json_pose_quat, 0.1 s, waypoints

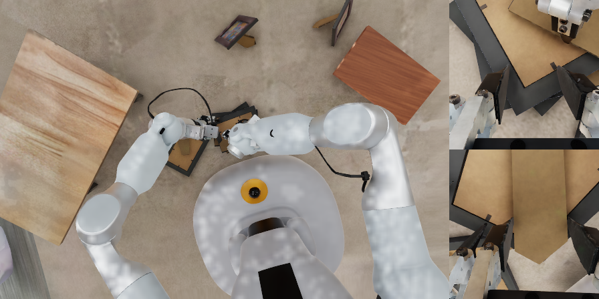R 274 30 63, -13 19 -97, -85 -53 1, 52. L 340 61 60, -25 -49 -84, -89 46 0, 46. Camera 467 -19 1162, -20 8 -98, -31 -95 -1
{"right": {"position": [0.274, 0.030, 0.063], "rotation": [0.052, -0.869, 0.480, 0.106], "gripper": 0.052}, "left": {"position": [0.340, 0.061, 0.060], "rotation": [0.243, 0.499, -0.818, 0.150], "gripper": 0.046}}

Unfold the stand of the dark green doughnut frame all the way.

{"right": {"position": [0.274, 0.029, 0.066], "rotation": [0.058, -0.868, 0.479, 0.118], "gripper": 0.011}, "left": {"position": [0.333, 0.069, 0.051], "rotation": [0.238, 0.501, -0.820, 0.140]}}
